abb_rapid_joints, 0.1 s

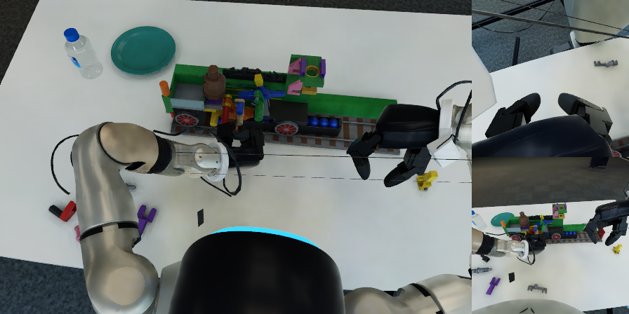R joints -71 -77 70 22 46 -54 67, 235 -181 205, -47 11 -88, 19 98 2, 25, tips -15 63 132, -15 95 129, -51 38 63. L joints -82 39 -129 1 105 25 -3, 371 56 91, 100 3 -4, -1 -68 -74, 12, tips 2 70 124, 4 89 130, 43 37 57. Camera -4 10 699, 44 6 -90, 14 -99 0
T_ROB_R: MoveAbsJ [-70.9,-77.1,70.4,21.6,46.4,-54.2,67.4], vmax, fine, tool0;
T_ROB_R: g_MoveTo 24.8;
T_ROB_R: Set_thumb [-15.2,63.0,132.0];
T_ROB_R: Set_index [-15.3,95.4,129.3];
T_ROB_R: Set_middle [-50.7,38.3,62.9];
T_ROB_L: MoveAbsJ [-82.1,39.1,-129.0,1.1,104.9,24.6,-3.0], vmax, fine, tool0;
T_ROB_L: g_MoveTo 11.9;
T_ROB_L: Set_thumb [2.5,70.1,124.1];
T_ROB_L: Set_index [3.6,89.0,129.7];
T_ROB_L: Set_middle [42.7,37.0,57.3];

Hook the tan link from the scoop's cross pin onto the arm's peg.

T_ROB_R: g_MoveTo 30.3;
T_ROB_R: Set_thumb [-15.2,63.2,132.0];
T_ROB_R: Set_index [-15.2,94.9,129.2];
T_ROB_L: MoveAbsJ [-78.7,40.5,-127.7,3.0,106.0,30.4,-1.6], vmax, fine, tool0;
T_ROB_L: g_MoveTo 0.0;
T_ROB_L: Set_thumb [2.4,70.2,124.0];
T_ROB_L: Set_index [3.7,89.4,129.8];
T_ROB_L: Set_middle [42.7,37.0,57.2];
